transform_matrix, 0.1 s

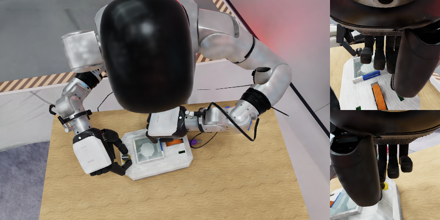R 166 -109 259, -6 57 -82, 98 17 5, 19, tips 3 96 210, -9 161 199, -14 78 131, -32 80 122, -51 87 115. L 91 17 256, -31 16 -94, 39 92 3, 5, tips -59 -108 196, -68 -152 184, -50 -79 119, -66 -79 108, -83 -84 96. Camera 295 -6 895, -39 5 -92, 13 99 0
right matrix: -0.169 0.984 -0.064 0.166 0.799 0.175 0.575 -0.109 0.577 0.046 -0.816 0.259; gripper: 0.019; thumb: 0.003 0.096 0.210; index: -0.009 0.161 0.199; middle: -0.014 0.078 0.131; ring: -0.032 0.080 0.122; little: -0.051 0.087 0.115
left matrix: -0.864 0.395 -0.312 0.091 0.361 0.918 0.163 0.017 0.350 0.028 -0.936 0.256; gripper: 0.005; thumb: -0.059 -0.108 0.196; index: -0.068 -0.152 0.184; middle: -0.050 -0.079 0.119; ring: -0.066 -0.079 0.108; little: -0.083 -0.084 0.096

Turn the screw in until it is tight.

right matrix: -0.169 0.984 -0.062 0.166 0.799 0.174 0.576 -0.109 0.577 0.048 -0.815 0.259; gripper: 0.025; thumb: 0.003 0.095 0.210; index: -0.010 0.162 0.199
left matrix: -0.861 0.395 -0.320 0.090 0.351 0.917 0.188 0.024 0.368 0.050 -0.929 0.251; gripper: 0.004; thumb: -0.059 -0.107 0.196; index: -0.068 -0.153 0.184
